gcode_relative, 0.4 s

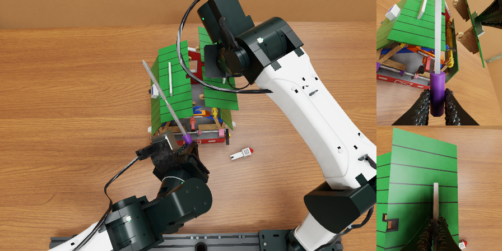R 410 -54 281, 51 1 -86, 3 -100 0, 5. L 222 27 234, 86 -27 -44, 6 -80 60, 16. Camera 67 33 789, 35 0 -94, -2 -100 0

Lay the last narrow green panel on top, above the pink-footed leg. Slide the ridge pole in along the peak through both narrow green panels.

T1 G91 G1 X-2.8 Y2.6 Z-9.1 A0.0 B0.0 C0.0 S0.0
T2 G91 G1 X0.0 Y0.0 Z0.0 A0.0 B0.0 C0.0 S0.0
